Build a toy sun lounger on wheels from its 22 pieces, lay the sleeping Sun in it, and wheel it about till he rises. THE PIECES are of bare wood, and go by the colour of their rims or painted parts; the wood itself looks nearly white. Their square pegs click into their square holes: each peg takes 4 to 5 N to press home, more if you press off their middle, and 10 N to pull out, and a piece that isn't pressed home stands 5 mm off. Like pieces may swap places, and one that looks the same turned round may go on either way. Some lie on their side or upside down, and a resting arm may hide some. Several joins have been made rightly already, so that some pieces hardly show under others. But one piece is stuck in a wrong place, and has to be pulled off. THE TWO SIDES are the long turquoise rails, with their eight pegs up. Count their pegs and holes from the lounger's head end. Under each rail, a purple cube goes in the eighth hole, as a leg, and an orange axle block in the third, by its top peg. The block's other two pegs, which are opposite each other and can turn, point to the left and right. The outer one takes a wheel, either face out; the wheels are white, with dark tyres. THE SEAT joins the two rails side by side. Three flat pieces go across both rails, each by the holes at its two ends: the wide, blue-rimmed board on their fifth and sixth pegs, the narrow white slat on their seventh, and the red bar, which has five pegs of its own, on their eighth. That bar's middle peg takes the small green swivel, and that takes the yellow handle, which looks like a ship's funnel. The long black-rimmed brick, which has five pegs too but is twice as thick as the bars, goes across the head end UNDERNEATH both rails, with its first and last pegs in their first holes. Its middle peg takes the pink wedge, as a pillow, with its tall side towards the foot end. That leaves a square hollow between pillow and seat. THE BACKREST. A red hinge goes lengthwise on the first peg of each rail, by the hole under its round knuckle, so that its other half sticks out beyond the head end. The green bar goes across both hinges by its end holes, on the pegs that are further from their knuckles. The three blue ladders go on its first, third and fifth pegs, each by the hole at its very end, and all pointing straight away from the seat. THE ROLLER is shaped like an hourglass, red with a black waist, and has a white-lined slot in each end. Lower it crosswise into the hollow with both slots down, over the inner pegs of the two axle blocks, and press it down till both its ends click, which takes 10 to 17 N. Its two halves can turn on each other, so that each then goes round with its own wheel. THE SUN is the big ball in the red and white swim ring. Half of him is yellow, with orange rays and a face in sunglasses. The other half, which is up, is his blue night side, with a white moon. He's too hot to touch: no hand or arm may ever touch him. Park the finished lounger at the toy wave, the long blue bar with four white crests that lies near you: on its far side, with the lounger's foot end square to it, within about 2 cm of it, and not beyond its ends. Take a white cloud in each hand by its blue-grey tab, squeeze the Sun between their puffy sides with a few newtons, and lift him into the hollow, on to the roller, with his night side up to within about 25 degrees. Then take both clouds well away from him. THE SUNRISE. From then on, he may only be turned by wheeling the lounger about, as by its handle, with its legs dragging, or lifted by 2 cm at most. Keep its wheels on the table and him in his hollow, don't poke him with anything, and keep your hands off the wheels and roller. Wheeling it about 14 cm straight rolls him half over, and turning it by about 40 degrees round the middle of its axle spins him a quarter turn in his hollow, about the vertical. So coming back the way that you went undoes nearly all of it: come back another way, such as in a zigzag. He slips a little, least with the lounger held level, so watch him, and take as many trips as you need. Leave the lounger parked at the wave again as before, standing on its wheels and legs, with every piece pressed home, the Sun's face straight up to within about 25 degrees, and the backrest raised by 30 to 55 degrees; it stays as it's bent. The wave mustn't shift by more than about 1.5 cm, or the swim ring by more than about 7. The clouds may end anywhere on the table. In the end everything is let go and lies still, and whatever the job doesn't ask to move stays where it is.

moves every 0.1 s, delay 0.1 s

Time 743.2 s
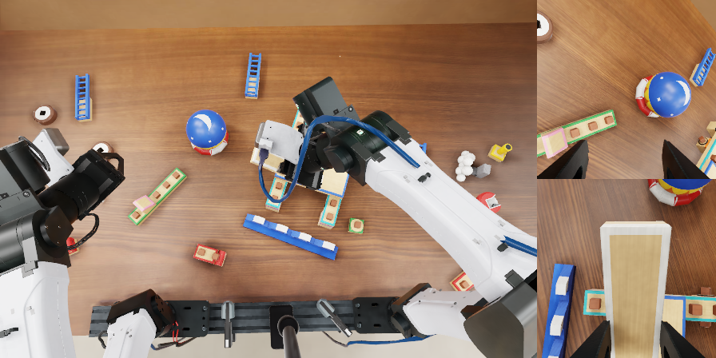C572 R507660312457589515526497596031 L428645307505573568576453545043

R511519494492504480490 L461526465484498527500
R506513497495503486490 L472523472486498520500
R506512497496502487490 L475522474486499517500
R507511495496501487490 L478522474485498515500
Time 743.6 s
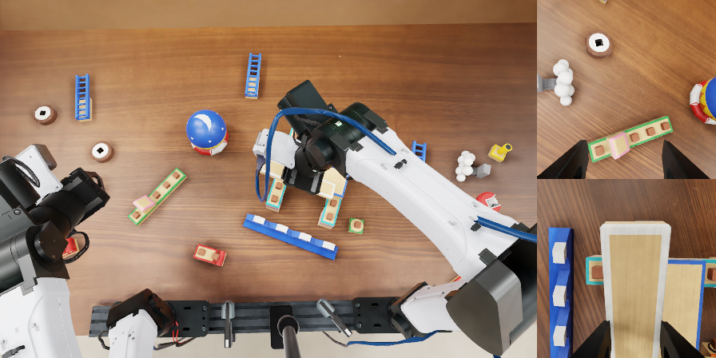C572 R511665309476597507530500595031 L418648300486577562583475549043

R507511494496501487490 L480522474486498513500
R506512495496501487490 L483520476487498511500
R504511497497500489490 L486519478488498509500
R503511497497500490490 L489519481488498508500
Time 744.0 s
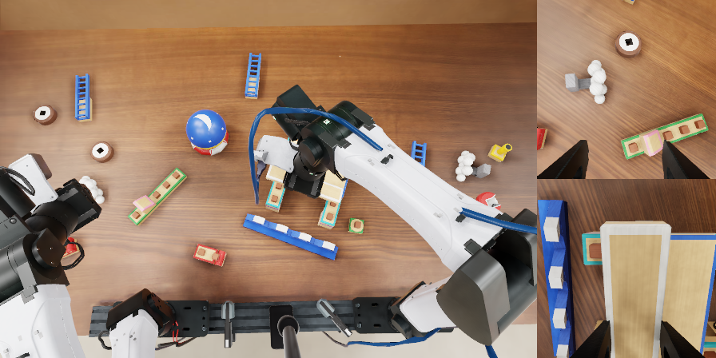C572 R515669307488599504531500595031 L413649295476579557585489551043

R502509497497500492490 L491519483489498506500
R500509498498500494490 L493518486490498504500
R499509498498499496490 L495517488492498502500
R499510497498499496490 L497517490493498501500
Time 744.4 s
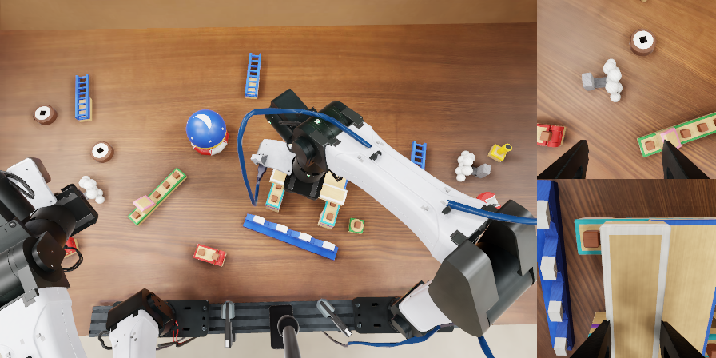C572 R516671307495600502532500595031 L411649293471579554586496551043

R500512496497499495490 L498517490493498500500
R499511495497499496490 L498517491493498500500
R499509495497499497490 L498517491493498500500
R498507495498499497490 L498513493494498500500
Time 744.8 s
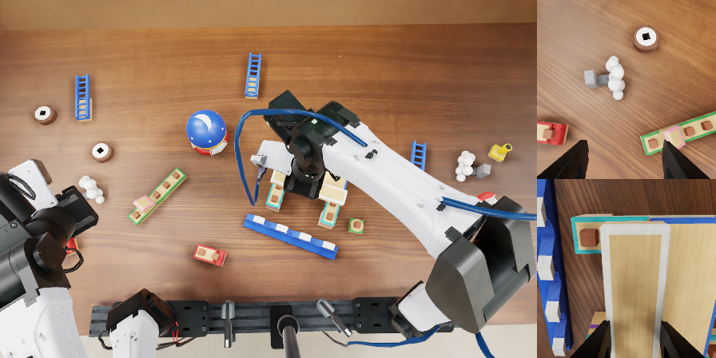C572 R517672307497600501532500595031 L411651291471580552586497552043

R498507495498499497490 L498508495496498500500
R498507495497499498490 L499505498
R499507495497499498490 L500504499
R499506496497499498490 L501502500
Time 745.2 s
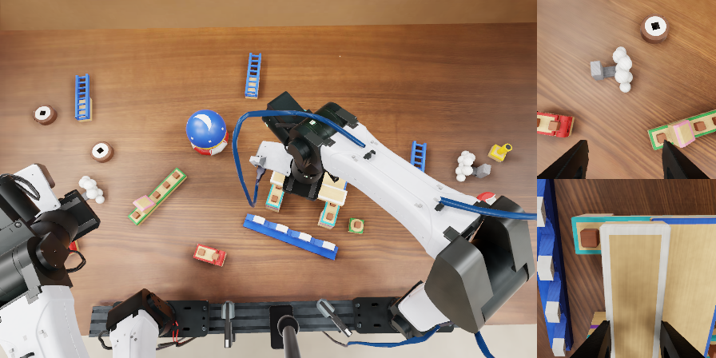C572 R516673307498600501531500595031 L410653290470582549585500553043

R499504497
R499502499
hold
hold
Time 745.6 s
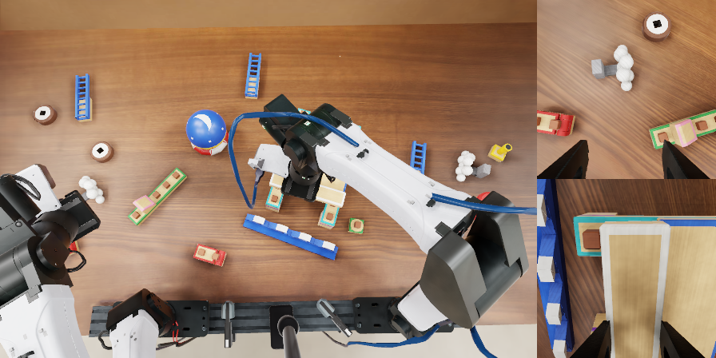C572 R516674306499600499531501595031 L410654290469582548585500553043

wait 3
R500504501
R500508501501501501490
R501508500
R504511498
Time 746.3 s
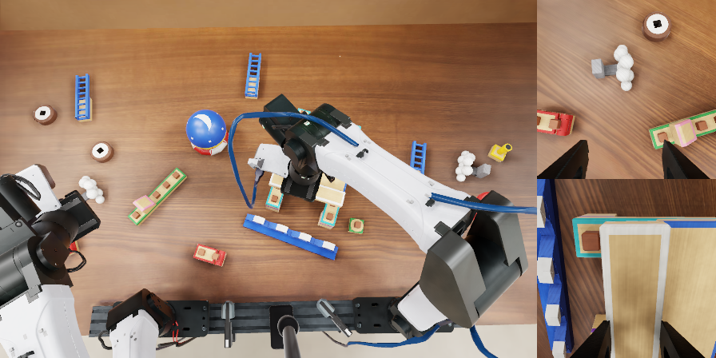C572 R516674307499600500531500595031 L410654290469582548584500554043

R506514497
R506515497
R506514497
R506515496
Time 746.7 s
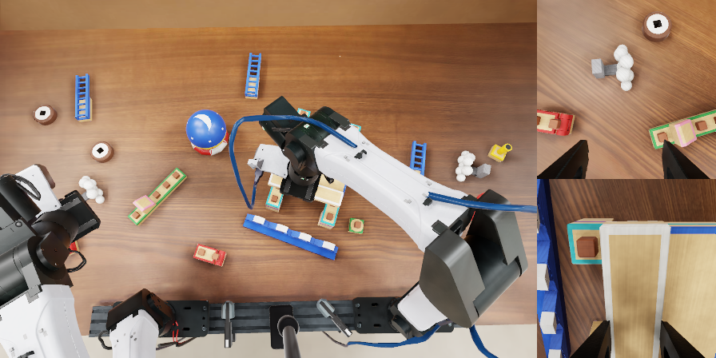C572 R515676307498600501531500595031 L410654290470582548584500554043

R506515496499501499490
R506513496
R506510496
R505508496
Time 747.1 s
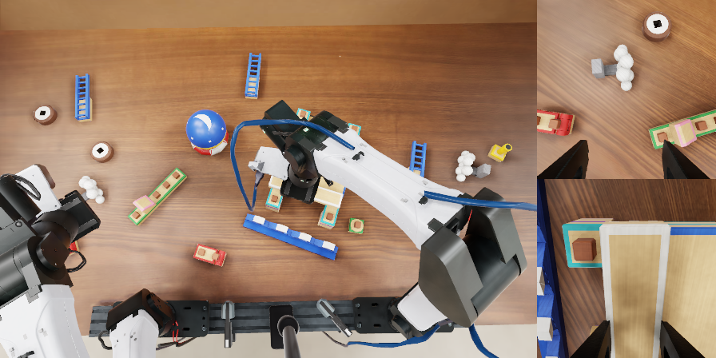C572 R516679307498600501531500595031 L410654290470582548584500554043

R505507496
R505507496
R505507497
R504505497
R502502499
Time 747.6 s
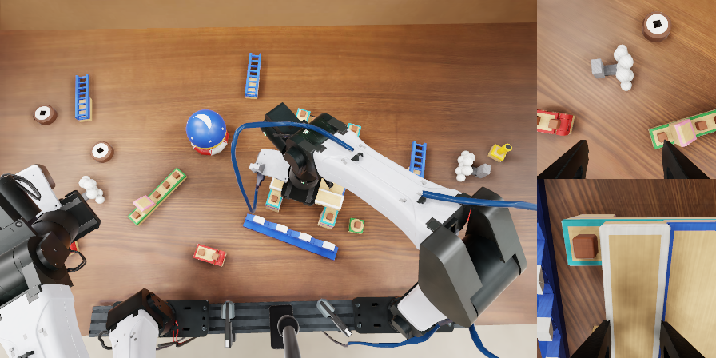C572 R516680306499600500531500595031 L410654290470582548584500554043

R502501500
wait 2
R501500502
R502501502
R501501502
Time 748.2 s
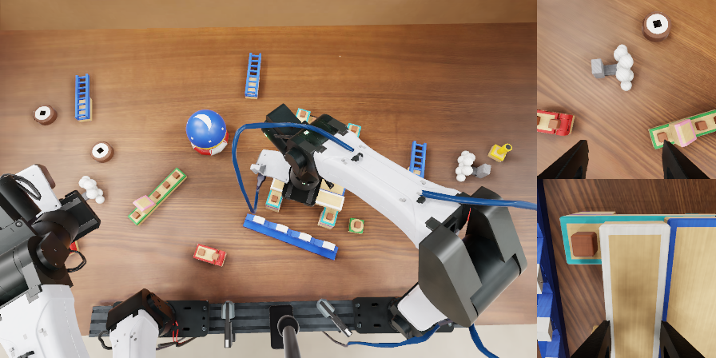C572 R517681306499600500532501595031 L410654290470582548584500554043

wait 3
R500502500499499499490
R499503499
R499504499
R499503499499499499490
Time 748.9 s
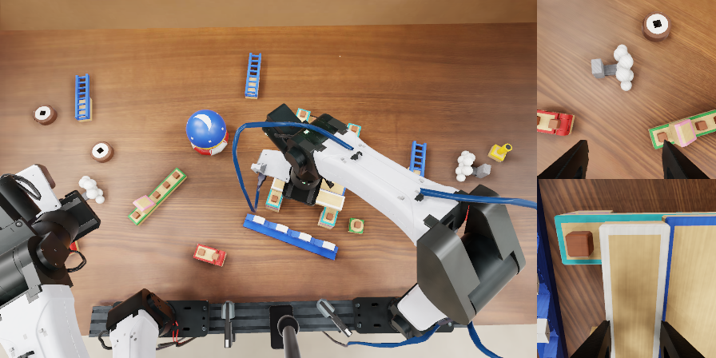C572 R517681306499600499532501595031 L410654290470582548584500554043

R499503499
R499504499
R499504499
R499504499
R499504499
R499504498
R499504499
R500504499
R500504499
R500502498
hold
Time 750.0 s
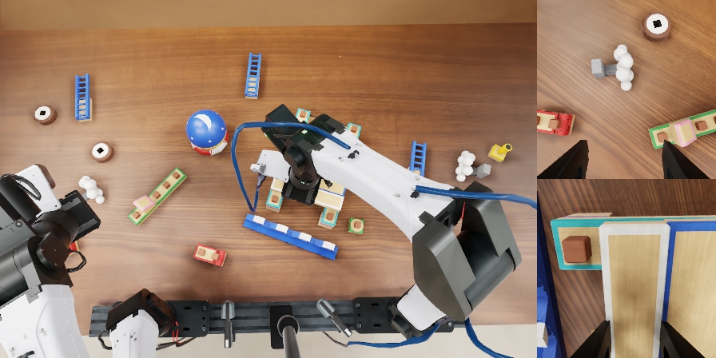C572 R517682306499600499532501595031 L410654290470582548584500554043

hold
R501500499499499500518
R501500499499499500518
R500500499499499499516
hold
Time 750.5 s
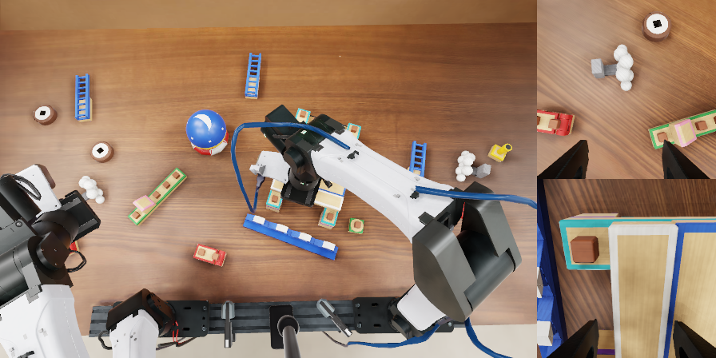C572 R516682305499600497531503595047 L410654290470582548584500554043

R502500501
hold
hold
hold
R501500502
R501500502
R501500502
hold
R501500502
R501500502
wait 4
R501500502
R509492500500500500500
R517484498
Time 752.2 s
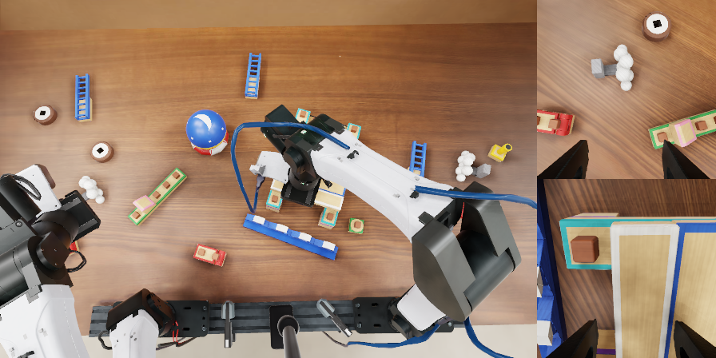C572 R516682305499600497531503595048 L410654290470582548584500554043

R515485498
R510486500
R502486499503500503500
R500486498502500504500
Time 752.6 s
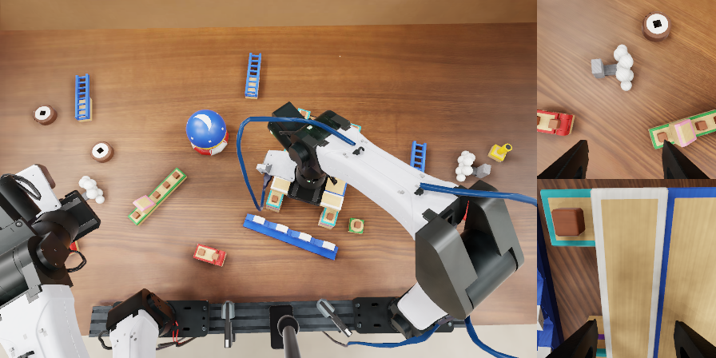C572 R521682306502600496531503595048 L410654290470582548584500554043

R500486497502501504500
R500486497502501504500
R499488498502501504500
R499493499
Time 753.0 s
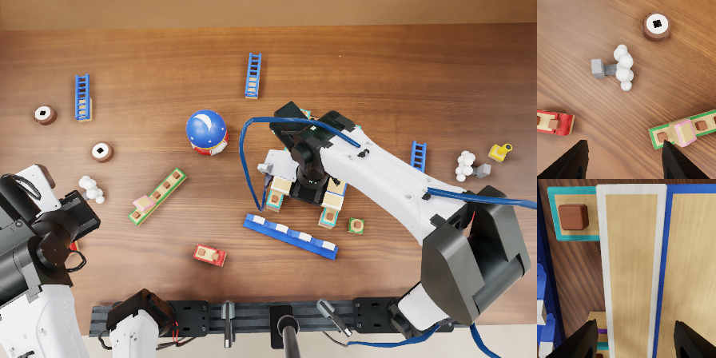C572 R521680305501600498531502595048 L410654290470582548584500554043

R499498498
R499500498
R499500498
hold
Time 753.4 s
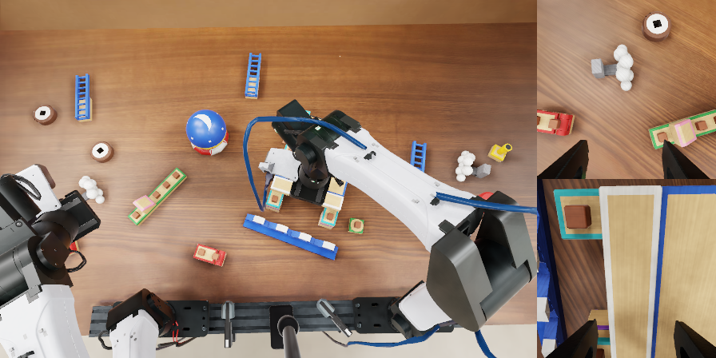C572 R521679305499600498532502595048 L410654290470582548584500554043

hold
hold
R500500501500500500460
R500500501500500500460
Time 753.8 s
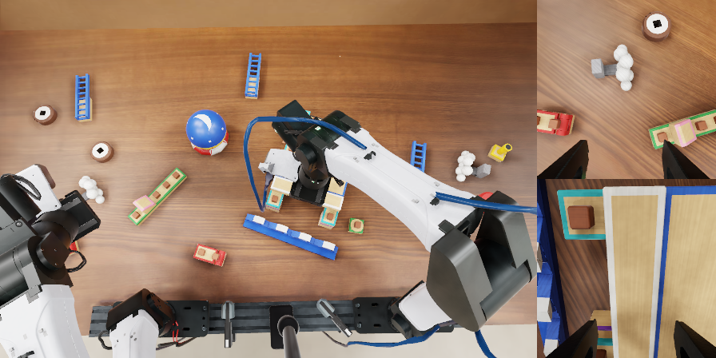C572 R521679305499600498532503595037 L410654290470582548584500554043

R500500501500500499475
R499500500500500500495
hold
hold
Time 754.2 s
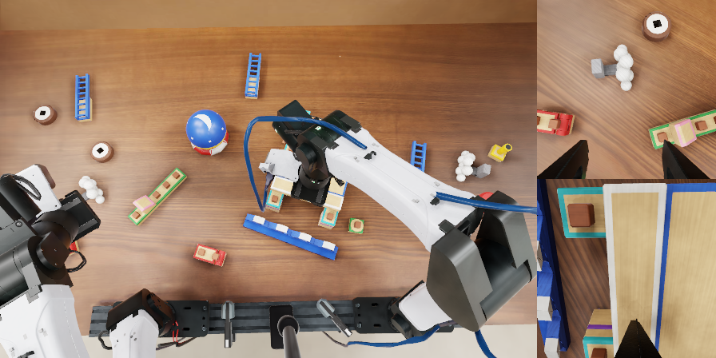C572 R521679305499600497532503595000 L410654290470582548584500554043

hold
R498504501
R497508500501499500500
R498510499
R499511498
R500511498
R500511498
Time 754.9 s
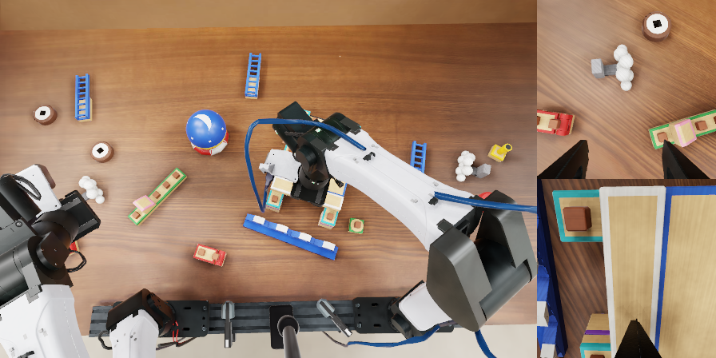C572 R521680305498600498532502595000 L410654290470582548584500554043

R502514497498499498500
R503515496497499497500
R503517495496499497500
R504520494496500496500
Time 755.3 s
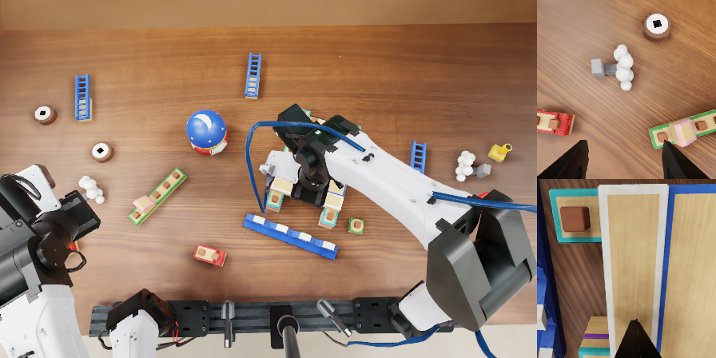C572 R521681305498600498532502595000 L410654290470582548584500554043

R505523493495499495500
R505525491494499495500
R506524492494499495500
R506523492494500495500
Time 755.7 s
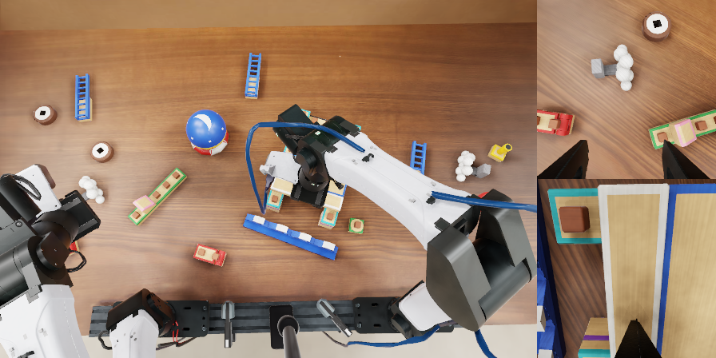C572 R521682305498600498532502595000 L410654290470582548584500554043

R504517494496500496500
R502511496497499497500
R501507497498499498500
R500502499499499499500
R500491499
R500479500
R499477501
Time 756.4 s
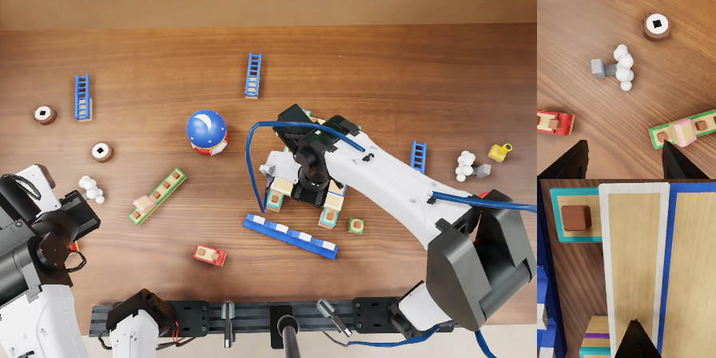C572 R521681304499600496532504595000 L410654290470582548584500554043

R494475507503499501500
R494482507504499502500
R494487506504499502500
R495491505503499501500
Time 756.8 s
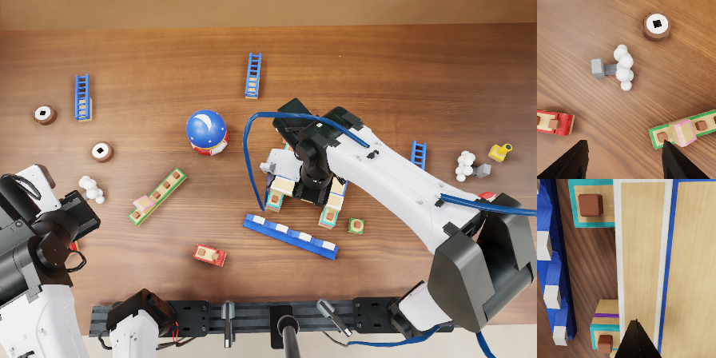C572 R522676303500600495532505595000 L410654290470582548584500554043

R496492505503500501500
R496493506503500501500
R496493506503500501500
R497494505
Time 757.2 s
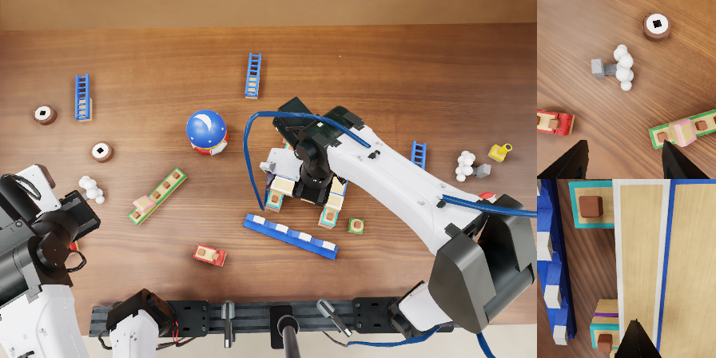C572 R521675304500600496532504595000 L410654290470582548584500554043

R498496503
R500498502
hold
hold
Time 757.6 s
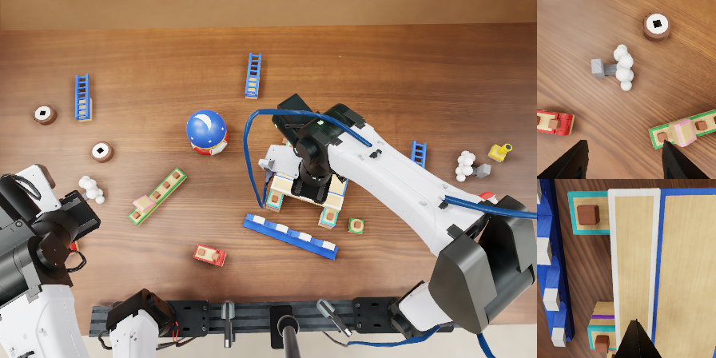C572 R521674305499600497532503595000 L410654290470582548584500554043

hold
R500504500
R500508500
R500513499
R501517498
R503521494
R505523492496500498500
R504522492496500498500
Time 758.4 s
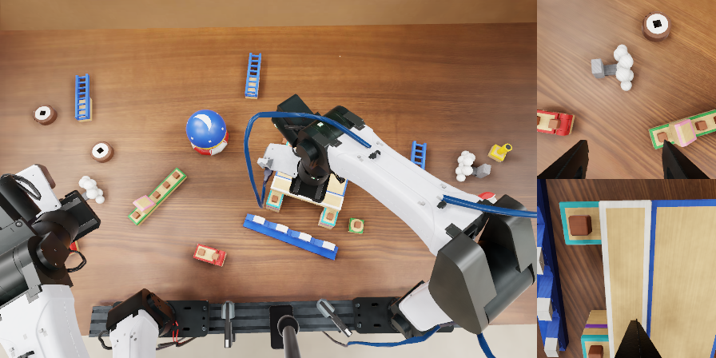C572 R520676306497600500532501595000 L410654290470582548584500554043

R504522492496500498500
R505522492496500498500
R505522491496500497500
R507524490494500496500
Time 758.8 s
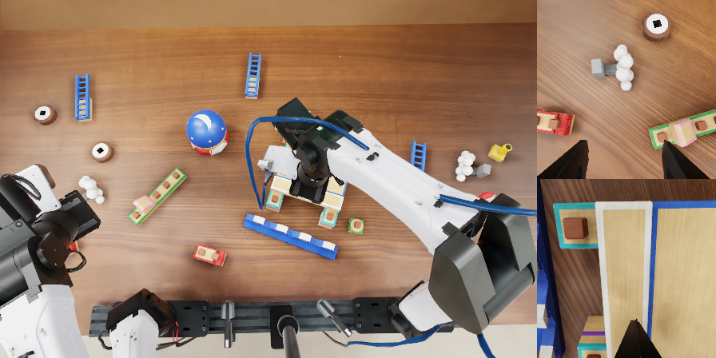C572 R520678307497600501532500595000 L410654290470582548584500554043

R508527489493500495500
R509531487492500495500
R510533486492500494500
R510533486492500494500
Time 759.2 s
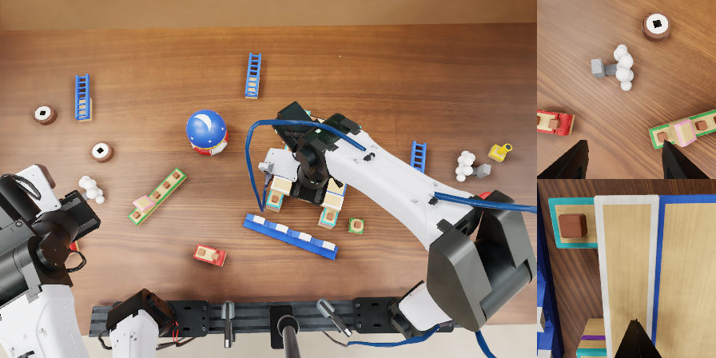C572 R520681306498600499532501595000 L410654290470582548584500554043

R510532486492500494500
R510532486491500494500
R510531486491500494500
R508523488493500495500
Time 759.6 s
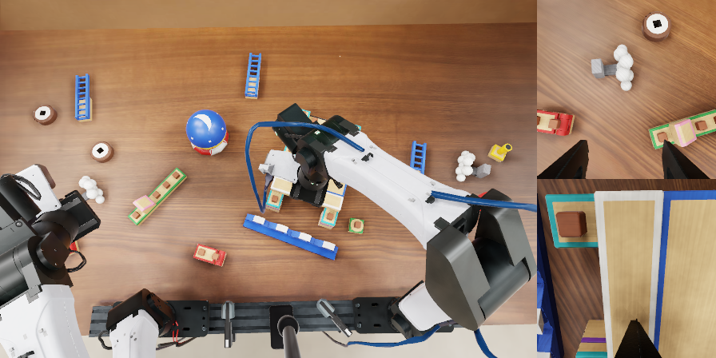C572 R520682306498600499532501595000 L410654290470582548584500554043

R506516491495500496500
R504510494496500497500
R502504496498500499500
R502493497
R502482496
R501478499
R498478503
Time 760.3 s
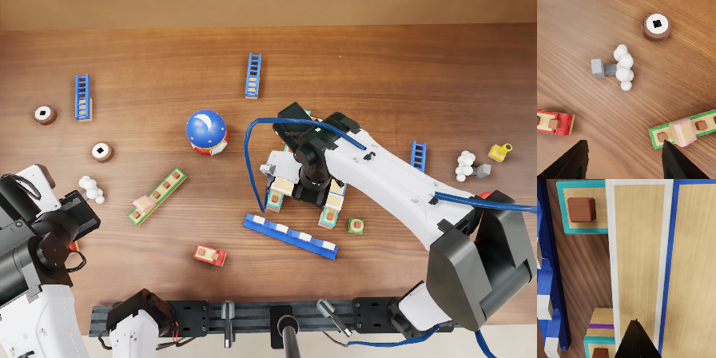C572 R521678304500600497532503595000 L410654290470582548584500554043

R498488502
R499497500
hold
R501502499
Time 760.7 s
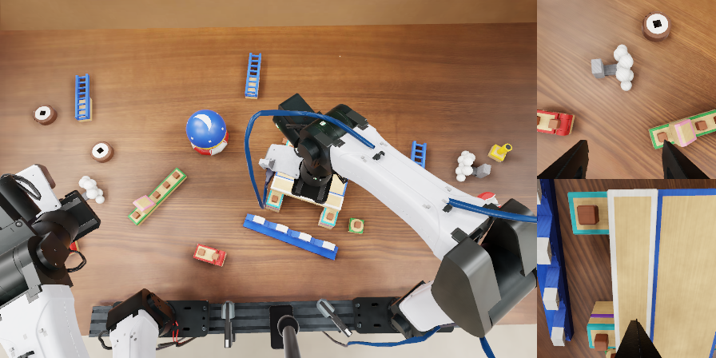C572 R521674305498600499532502595000 L410654290470582548584500554043

R501502499
R501502499
R500502499
R500502499
R500502499
R500502499
R500502499
R500502499
R500502499
R500506499
R500511499
R500515497
R500518496
R502516495
R501516495
